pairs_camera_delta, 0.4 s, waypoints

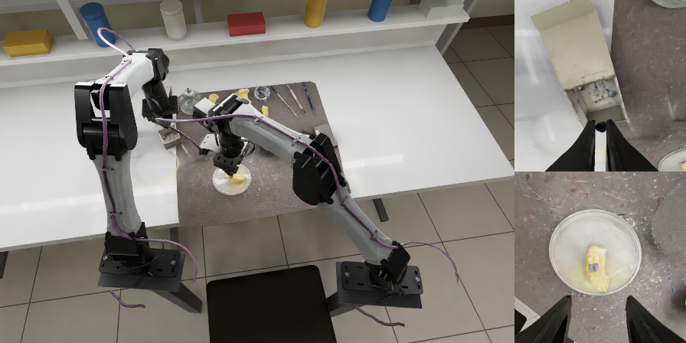R -71 -16 923, -1 49 87, 38 -80 46, 45. L -284 -148 989, -1 50 87, 99 -13 8, 9. Camera 872, 1 -49 -87

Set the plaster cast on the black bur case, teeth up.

R: position x=-9 y=+20 z=+34 rotation rx=-0.5 ry=+0.9 rz=+0.5 grip=-1 | L: position x=+0 y=+1 z=+1 rotation rx=-0.1 ry=+0.0 rz=+0.0 grip=-4
